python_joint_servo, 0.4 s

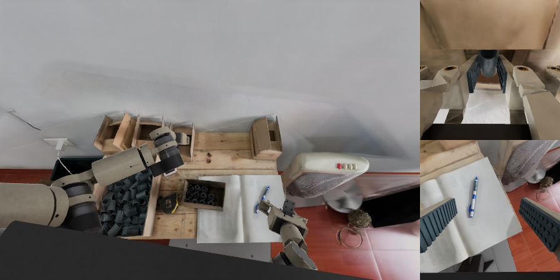R joints 98 -113 28 87 -41 -97 -109, 319 -181 137, 45 -13 -88, -28 -96 0, 76. L joints -117 -103 143 -63 16 72 117, 563 218 56, 40 4 -91, -8 100 0, 22. Base. Head 8 62. Camera 174 8 831, 47 10 -88, 14 -99 -3
right.servo_j([1.718, -1.973, 0.483, 1.510, -0.718, -1.698, -1.900])
right.gripper.move(0.076)
left.servo_j([-2.048, -1.800, 2.503, -1.105, 0.285, 1.250, 2.038])
left.gripper.move(0.022)
base.move(0.000, 0.000, 0.000)
head.move(0.140, 1.078)

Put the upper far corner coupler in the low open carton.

left.servo_j([-2.097, -1.823, 2.481, -0.966, 0.271, 1.155, 2.033])
left.gripper.move(0.007)
head.move(0.138, 1.077)
